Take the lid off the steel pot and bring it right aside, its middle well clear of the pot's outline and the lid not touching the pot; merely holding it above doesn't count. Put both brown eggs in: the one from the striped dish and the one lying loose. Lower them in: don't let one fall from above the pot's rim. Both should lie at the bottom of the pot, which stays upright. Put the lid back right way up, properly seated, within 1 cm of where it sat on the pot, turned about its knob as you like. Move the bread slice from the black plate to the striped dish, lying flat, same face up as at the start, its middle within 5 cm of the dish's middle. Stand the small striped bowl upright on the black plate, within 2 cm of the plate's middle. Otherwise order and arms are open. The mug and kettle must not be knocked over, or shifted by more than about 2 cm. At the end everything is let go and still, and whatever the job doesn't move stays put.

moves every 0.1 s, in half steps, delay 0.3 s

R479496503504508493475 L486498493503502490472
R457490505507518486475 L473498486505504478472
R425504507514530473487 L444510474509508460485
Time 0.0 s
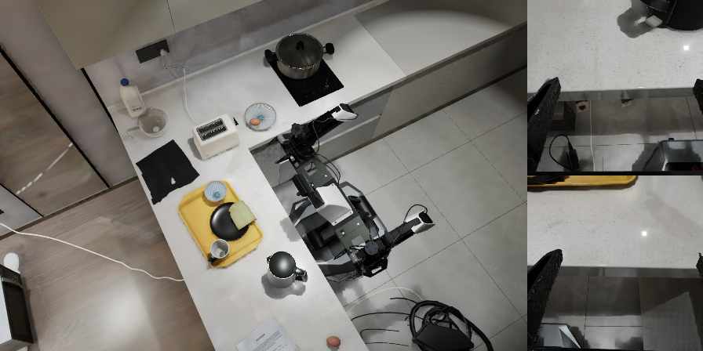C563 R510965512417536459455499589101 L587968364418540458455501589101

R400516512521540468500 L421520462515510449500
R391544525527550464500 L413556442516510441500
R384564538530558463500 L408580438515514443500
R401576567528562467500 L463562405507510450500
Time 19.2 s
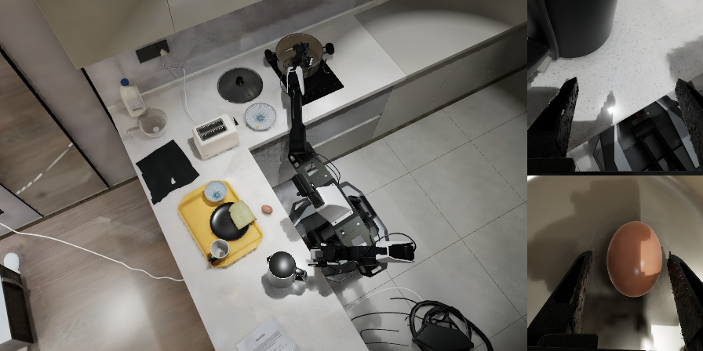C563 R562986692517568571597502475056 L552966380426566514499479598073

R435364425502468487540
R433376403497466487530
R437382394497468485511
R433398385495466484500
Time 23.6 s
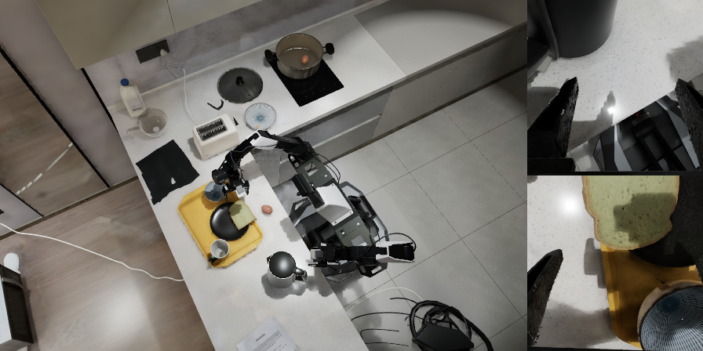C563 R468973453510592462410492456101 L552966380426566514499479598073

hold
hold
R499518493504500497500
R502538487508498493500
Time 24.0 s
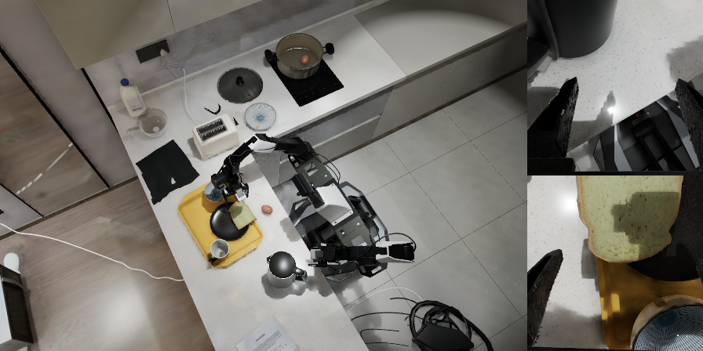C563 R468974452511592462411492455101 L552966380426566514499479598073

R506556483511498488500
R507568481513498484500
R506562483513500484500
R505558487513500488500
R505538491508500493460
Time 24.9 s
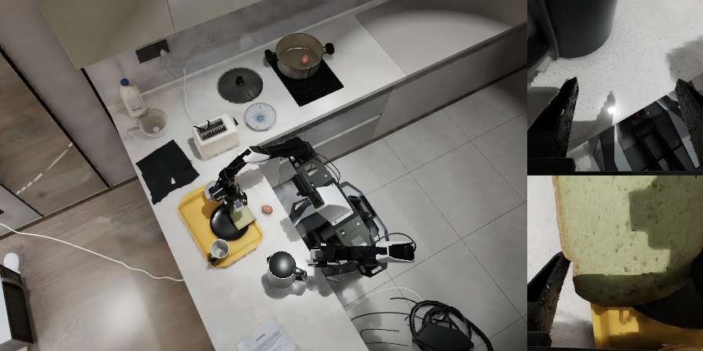C563 R469988447521593471412506454087 L552966380426566514499479598073

hold
hold
hold
hold
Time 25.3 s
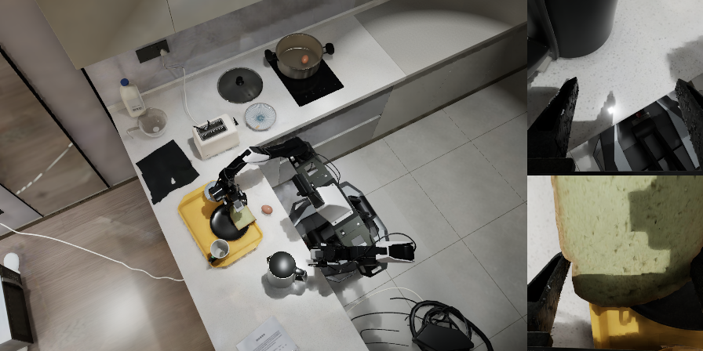C563 R468988447521593471411505454087 L552966380426566514499479598073

hold
R501476503496502504490
R501454507490506511490
R507418517485508517490
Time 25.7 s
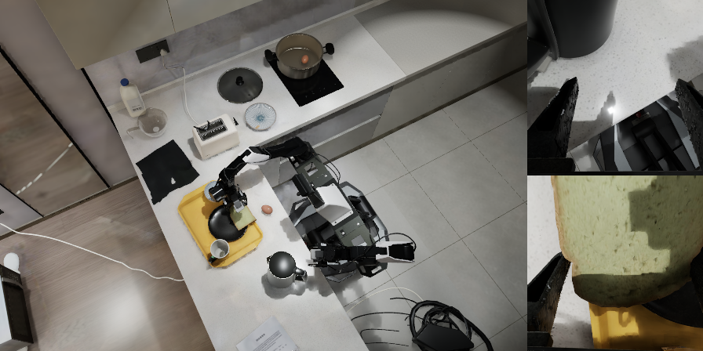C563 R469988447521593471412506454087 L552966380426566514499479598073

R512390524483510520490
R524384559486514520490
R532392588486516518490
R532418619491522513490
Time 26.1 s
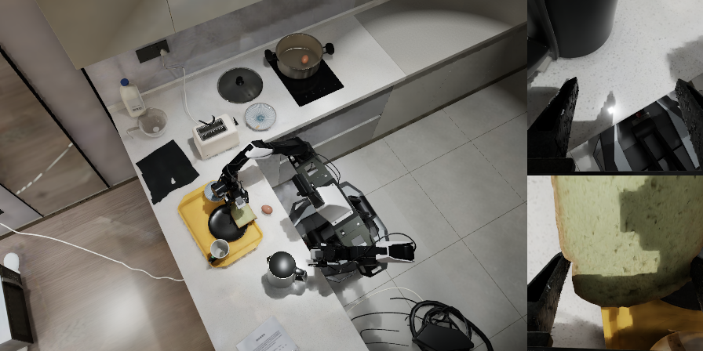C563 R471979450514593465409498458087 L552966380426566514499479598073

R528438631494526512490
R529464638498528508490
R529482638500530504490
R531498637503536504490
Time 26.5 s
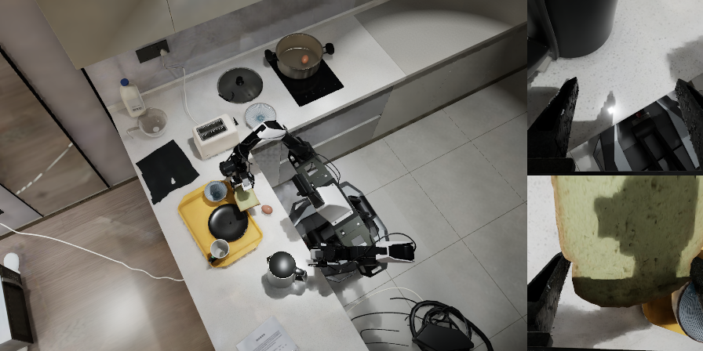C563 R477967470503592460405490470087 L552966380426566514499479598073

R534508636504540504490
R537512635504542504490
R538516633506548505490
R540518634506556505490
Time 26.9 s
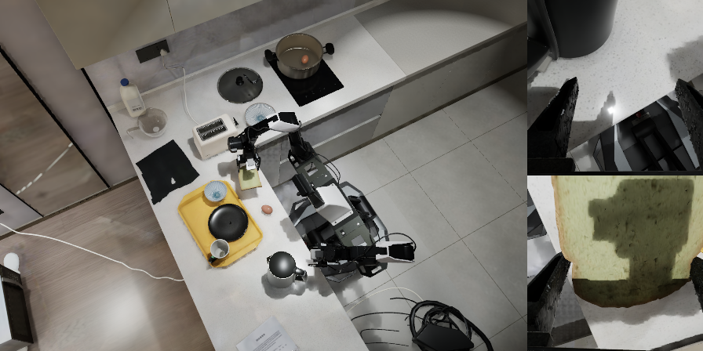C563 R483967496495592461401490491087 L552966380426566514499479598073

R545518633507560504490
R544514634507566504490
R544508634504570504490
R545506637501570503490
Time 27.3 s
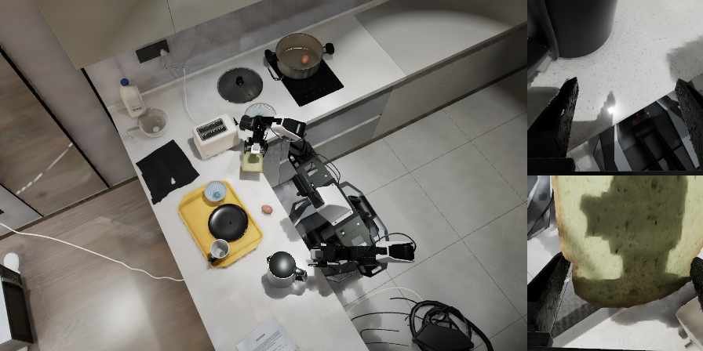C563 R491971522479593469403486522087 L552966380426566514499479598073

R548502636497568501490
R550502635492564498490
R550502635488560496490
R543510641487556495490
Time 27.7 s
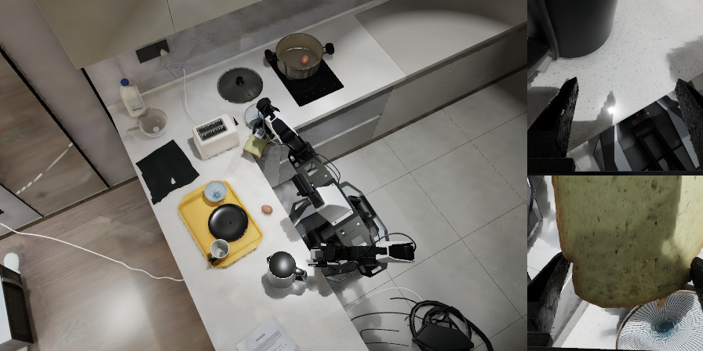C563 R499971547466593484422481559087 L552966380426566514499479598073

R536518642485554495490
R516526627484546496490
R500532614487538498490
R492528583491526500490
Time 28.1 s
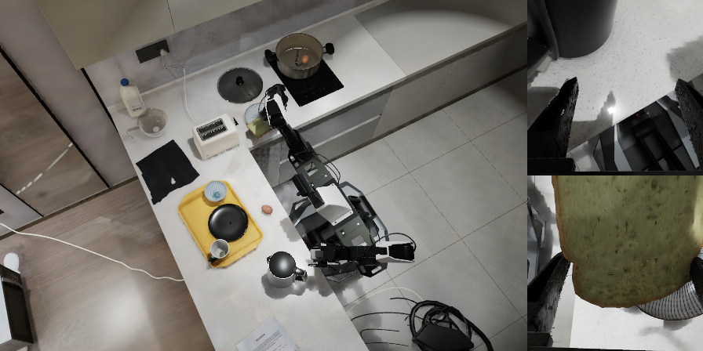C563 R507972573464593491450489586087 L552966380426566514499479598073

R488524559494514499490
R490514529496506500490
R496506512
R498502504
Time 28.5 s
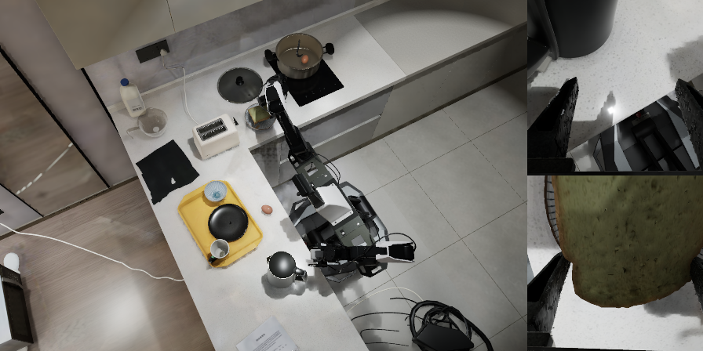C563 R506976590464593493469496595087 L552966380426566514499479598073

R498500504
hold
hold
hold
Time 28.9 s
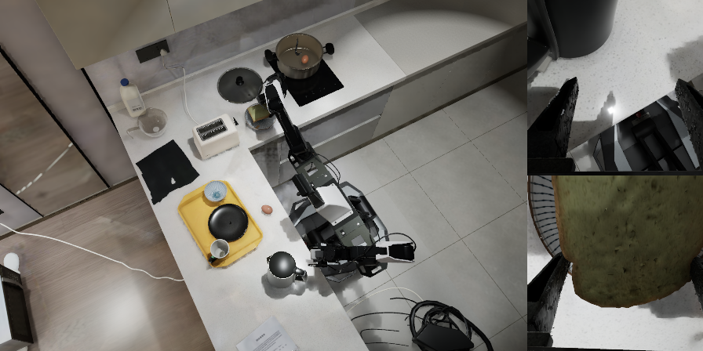C563 R506977591464593492469496595087 L552966380426566514499479598073

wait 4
R500514500
R500528500
R500540496
R501542494
R501540494
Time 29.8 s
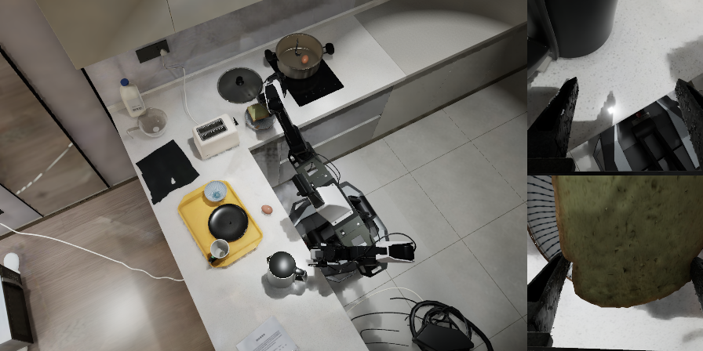C563 R505979592463593494469494595087 L552966380426566514499479598073

R501536494
R501522494498500499515
R503510495498500499515
R502502496498500499512
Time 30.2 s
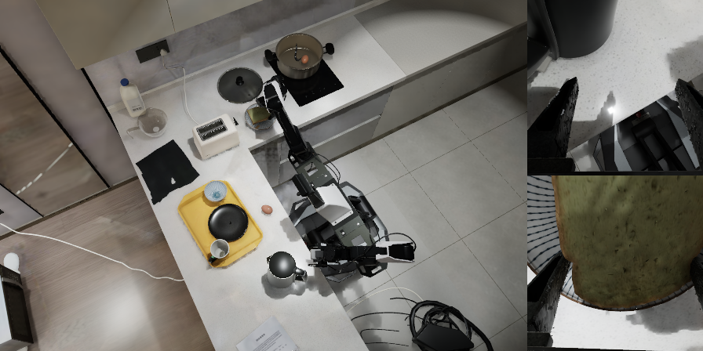C563 R505986592463593494469494595087 L552966380426566514499479598073

R502502496
R502502496
R502502496
hold
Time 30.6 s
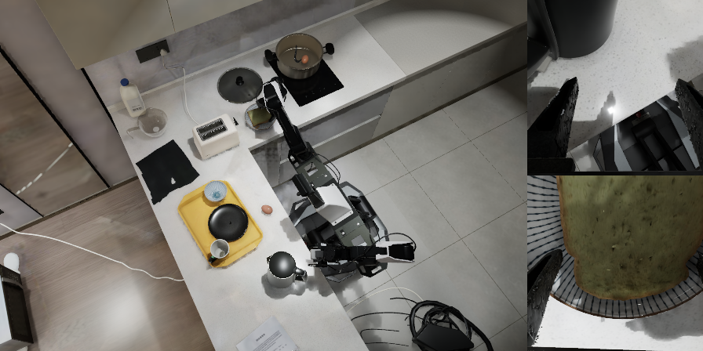C563 R505987592463593493469495595101 L552966380426566514499479598073

R505478498
R510454498
R486436475501502498460
R463430445502502496460
R441436409504496493460
R432444391504494493478
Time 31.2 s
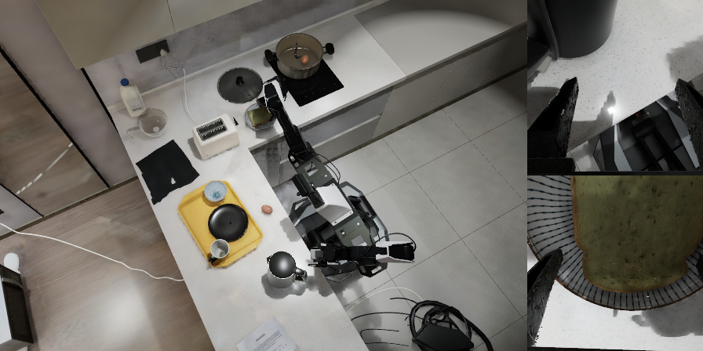C563 R506982589464593490471499596086 L552966380426566514499479598073

R434454374503490495491
R444464366503490495500
R452470361503488495500
R456470361502486496500
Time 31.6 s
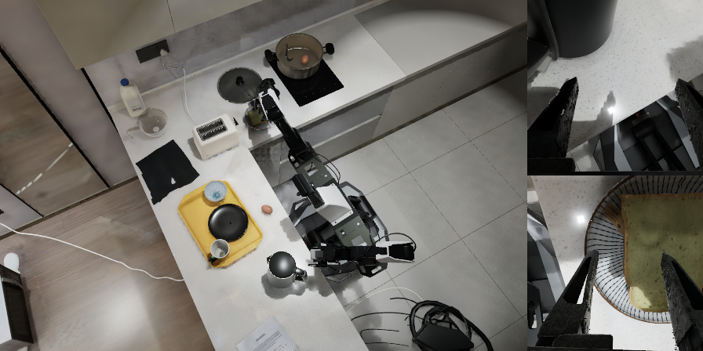C563 R494972570469594488472503596046 L552966380426566514499479598073

R457470359498484499500
R457470359496482500500
R447470366495480502500
R435468371493480505500
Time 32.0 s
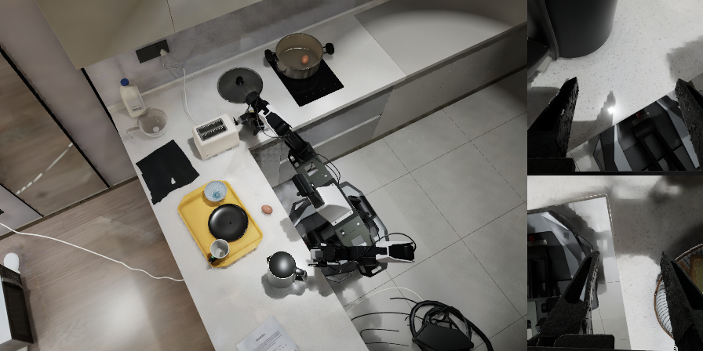C563 R486969544476596484471509595046 L552966380426566514499479598073

R422472380490480506500
R412478386490480506500
R402492392490484506500
R399506398489488504500
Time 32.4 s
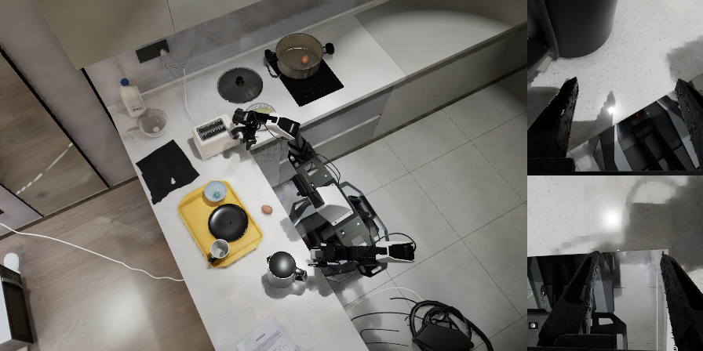C563 R474964520477595476464514592046 L552966380426566514499479598073

R400518400492490503500
R399526399494492504500
R408530407493494505500
R420532415493494505500
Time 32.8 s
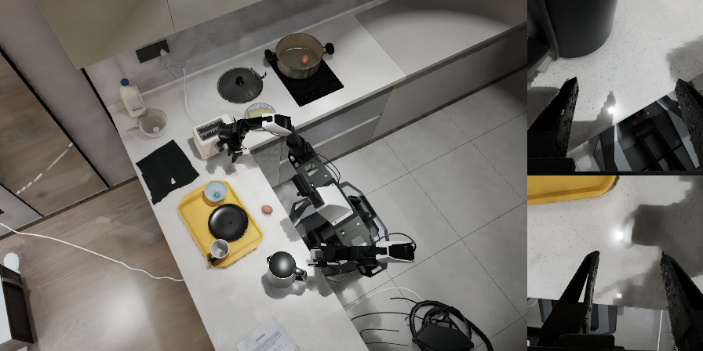C563 R455962500475592469457518589046 L552966380426566514499479598073

R442526437496496503500
R457518456498498504500
R478512478
R493506492
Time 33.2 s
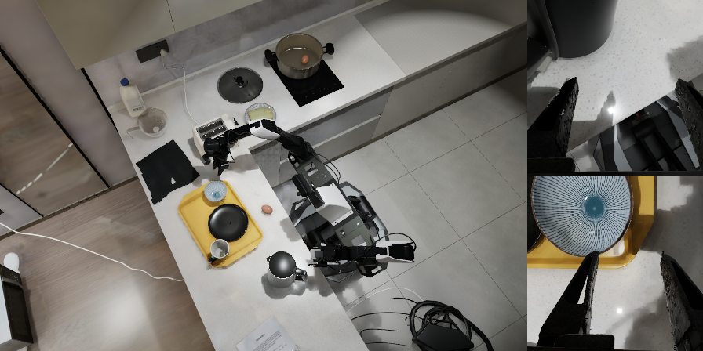C563 R440965484472589465453520586046 L552966380426566514499479598073

hold
hold
hold
hold
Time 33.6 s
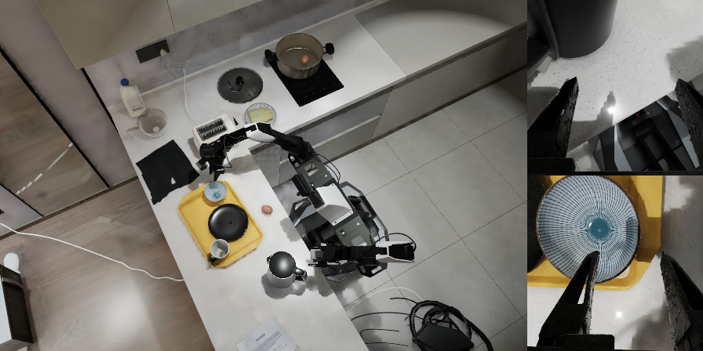C563 R438967481472589464453520586046 L552966380426566514499479598073

hold
R493518496
R488538492
R491560491
R491574491
R492566494
R494556495
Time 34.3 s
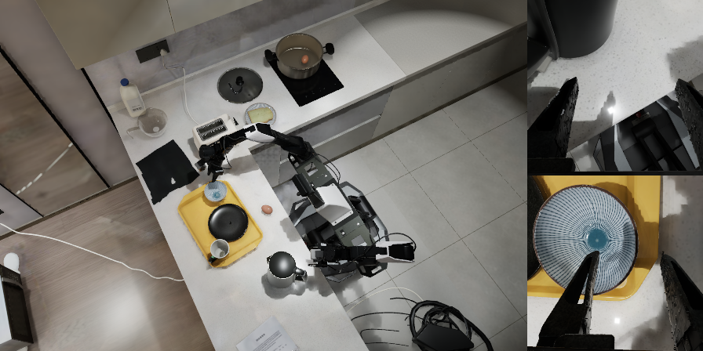C563 R435971479469588464453519586046 L552966380426566514499479598073

R497534496500500496460
R503518499499500497460
R502508501501500498471
R504502502501500498491
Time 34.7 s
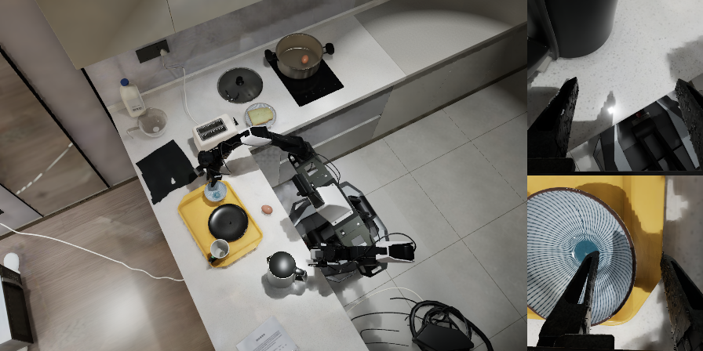C563 R433981478471589464453519586030 L552966380426566514499479598073

hold
hold
R502478501
R502456501
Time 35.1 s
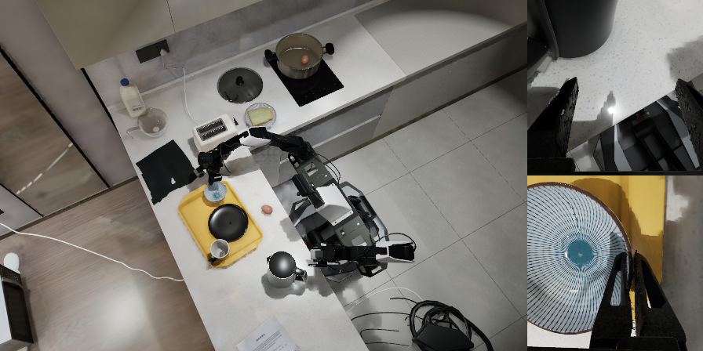C563 R433982478471589465453519586005 L552966380426566514499479598073

R504436479
R508422457497500505497
R531444417497498505497
R544466386496498507497
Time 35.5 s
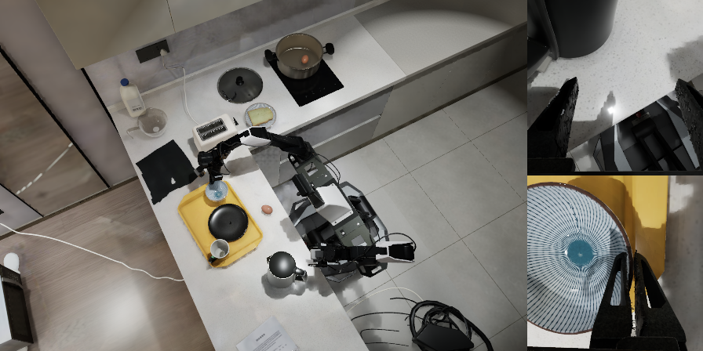C563 R434978479474591467455519587005 L552966380426566514499479598073

R557484370496494504497
R558488372495494502497
R546492391495496502497
R537502409
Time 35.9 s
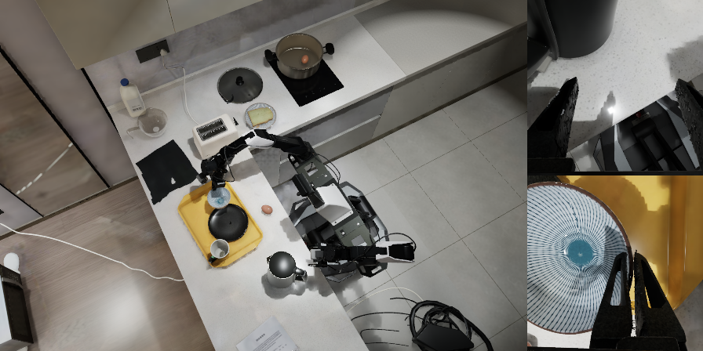C563 R443972458472590467455518588005 L552966380426566514499479598073

R522522444
R512536468
R504538488
R501538498
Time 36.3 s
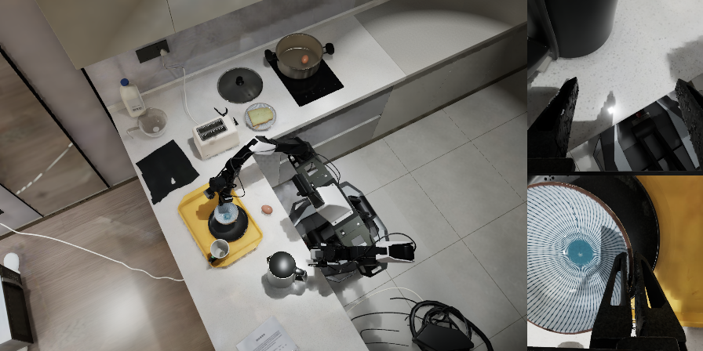C563 R450972443472589465453519586005 L552966380426566514499479598073

R498520499499500502529
R496502500499500502529
R499498502500500500519
hold
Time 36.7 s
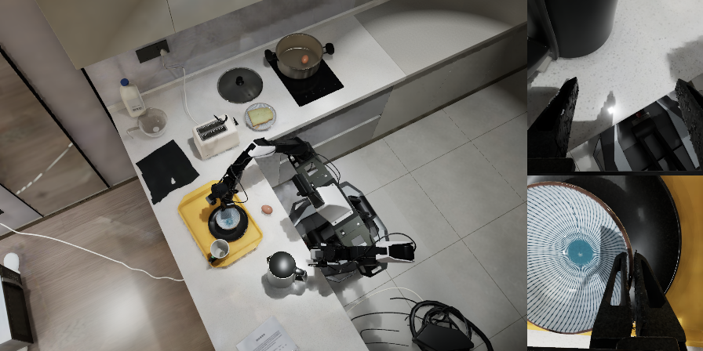C563 R450979441471589465453519586013 L552966380426566514499479598073

hold
hold
R504476506
R510454512
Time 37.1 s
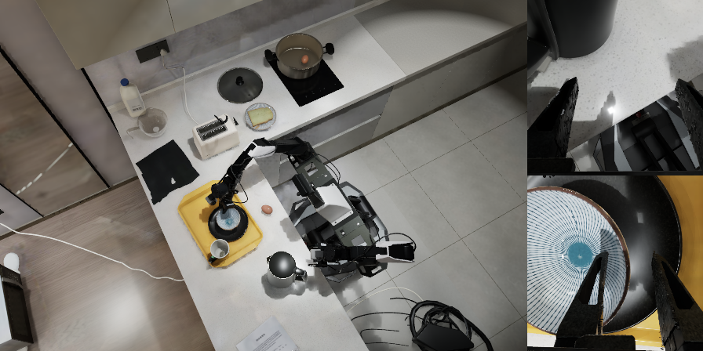C563 R450980441471589465453519586032 L552966380426566514499479598073

R530424515499512497540
R550404516500522496540
R586428508505534491527
R610460500509546487508
R623496500514546480500
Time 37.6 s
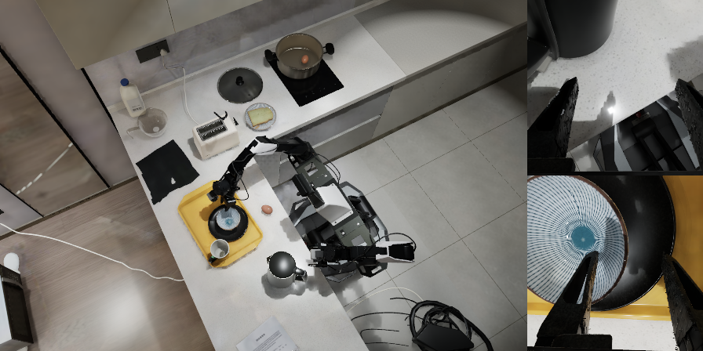C563 R456970445473591470462519591066 L552966380426566514499479598073

R622516503517544480500
R614526509519546480500
R612534510521546481500
R605542501520536488500
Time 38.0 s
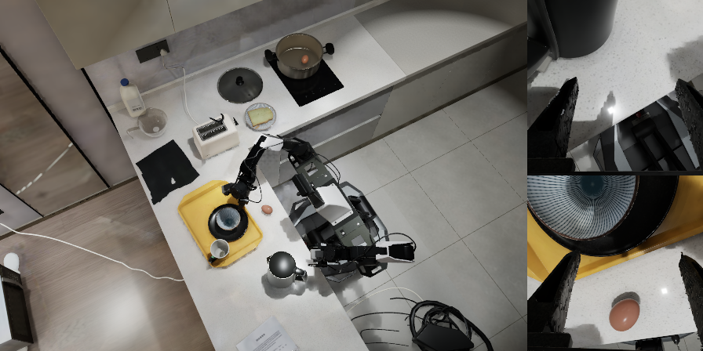C563 R480966447476596489508513599074 L552966380426566514499479598073

R600548492518528491500
R578544492513518496500
R555536494510506498500
R527520496
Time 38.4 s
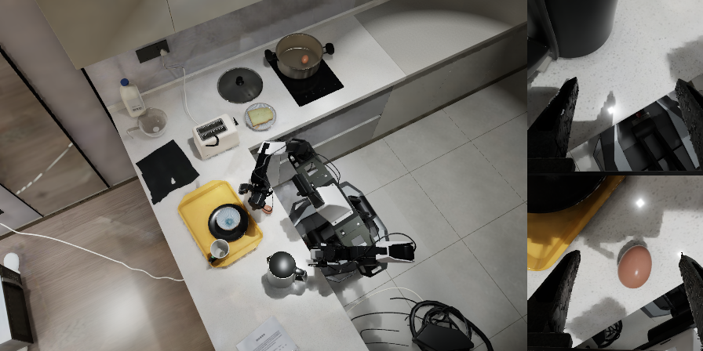C563 R499973447483598505537501593074 L552966380426566514499479598073

R510508498
hold
hold
hold
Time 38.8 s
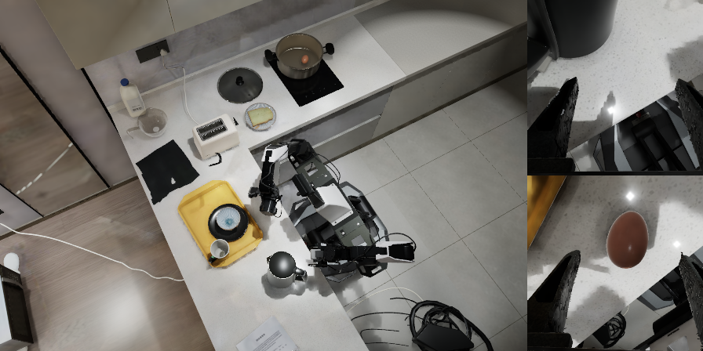C563 R504976447485598509538498592074 L552966380426566514499479598073

hold
R501522498501500503500
R503542499
R505558503501502503500
R503562504
R501554507
R499548506
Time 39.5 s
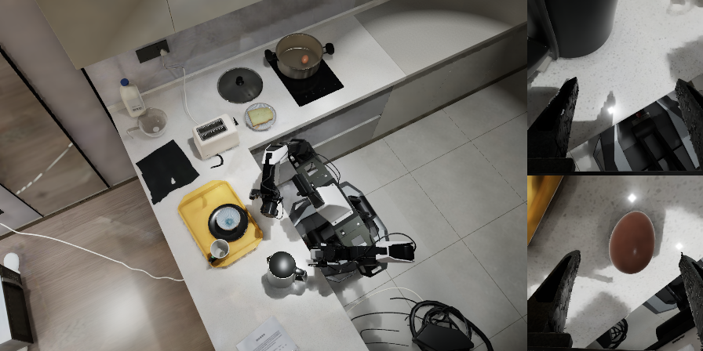C563 R505983445483598508539499592074 L552966380426566514499479598073

R500530504502500501460
R500514504502500501460
R499504502502500501460
R497500501500500500460
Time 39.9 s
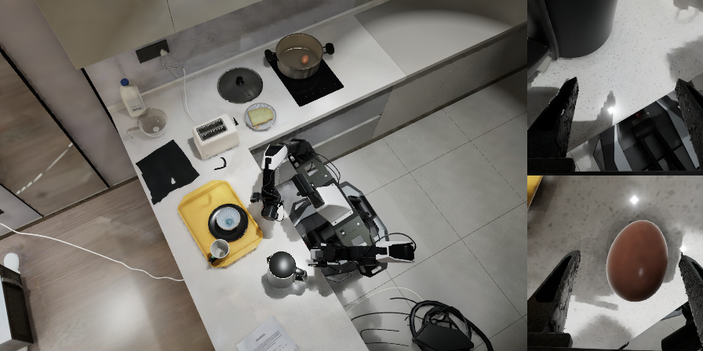C563 R506991446482598508539499592059 L552966380426566514499479598073

R499500502500500500460
R499500502500500500460
R500476500
R500452500499498497490
